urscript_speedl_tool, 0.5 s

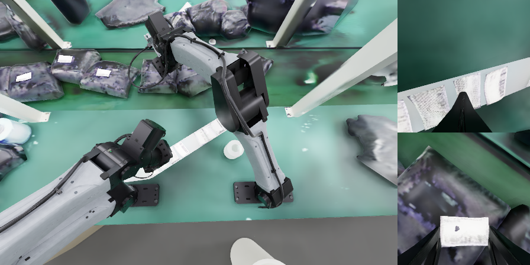R -127 508 446, -29 85 43, 78 -5 62, 57. L -103 534 80, 30 94 17, 82 -35 46, 0. Camera 549, 2 95 30, 100 -2 0

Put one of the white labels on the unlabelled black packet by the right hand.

speedl(in_tool([-0.010, 0.000, 0.012, -0.01, -0.02, -0.01]), a=5) # right
rq_move(73) # right
speedl(in_tool([0.000, 0.000, 0.000, 0.00, 0.00, 0.00]), a=5) # left
rq_move(255) # left
